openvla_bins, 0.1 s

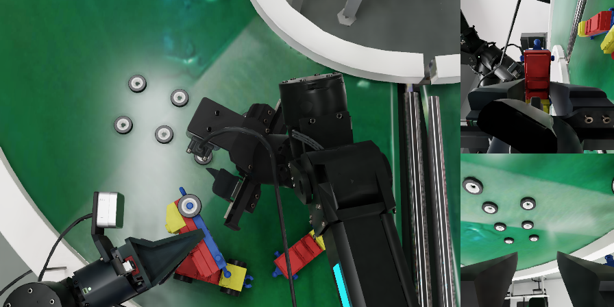R -10 3 649, -59 -5 80, -42 87 -25, 44. L -44 100 605, 88 -46 10, 1 22 98, 31. Camera 750, 0 -24 -97

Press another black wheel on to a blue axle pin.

129 128 132 129 126 127 137 128 128 127 128 127 129 52
